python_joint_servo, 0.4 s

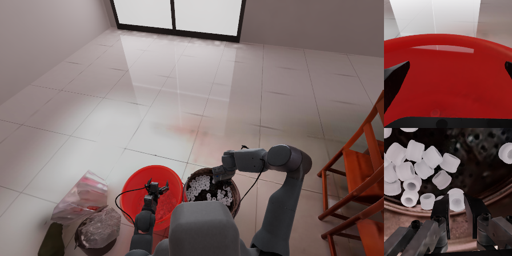R joints -120 -67 55 96 58 -18 -40, 464 -196 337, 0 0 -100, 98 20 0, 18. L joints 78 -77 -31 -115 -9 25 6, 534 205 358, 94 -16 -29, -18 -98 -2, 101. Camera -102 27 1503, 68 -3 -74, -6 -100 -1
right.servo_j([-2.097, -1.166, 0.952, 1.674, 1.014, -0.307, -0.696])
right.gripper.move(0.018)
left.servo_j([1.367, -1.352, -0.533, -2.007, -0.161, 0.435, 0.105])
left.gripper.move(0.101)

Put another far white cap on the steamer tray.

right.servo_j([-2.175, -1.308, 1.045, 1.574, 1.051, -0.352, -0.676])
right.gripper.move(0.004)
